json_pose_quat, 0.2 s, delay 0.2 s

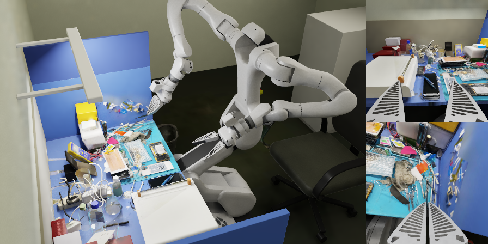R 452 -233 86, 52 -16 -84, 12 -96 25, 2. L 360 261 162, 92 0 -39, -1 -100 -1, 119. Camera 888 1482 1228, -28 -77 -56, -94 34 0
{"right": {"position": [0.452, -0.233, 0.086], "rotation": [0.107, 0.955, 0.092, 0.261], "gripper": 0.002}, "left": {"position": [0.360, 0.261, 0.162], "rotation": [0.003, -0.834, 0.007, -0.552], "gripper": 0.119}}

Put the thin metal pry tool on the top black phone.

{"right": {"position": [0.454, -0.232, 0.088], "rotation": [0.106, 0.955, 0.091, 0.263], "gripper": 0.000}}
